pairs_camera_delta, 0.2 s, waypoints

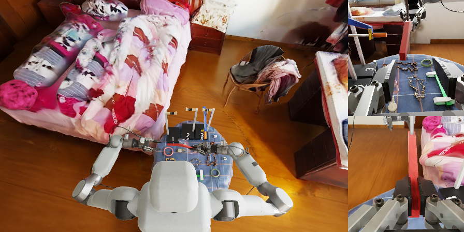R 108 220 1251, -94 1 34, 18 -83 53, 10. L -95 205 1254, 99 12 10, -4 84 -55, 46. Camera 1442, -1 -53 -84

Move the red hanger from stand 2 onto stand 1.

R: position x=+1 y=+5 z=+0 rotation rx=-0.1 ry=-0.7 rz=-1.9 grip=-10 | L: position x=+3 y=-1 z=-2 rotation rx=+0.4 ry=+1.3 rz=+1.0 grip=-1
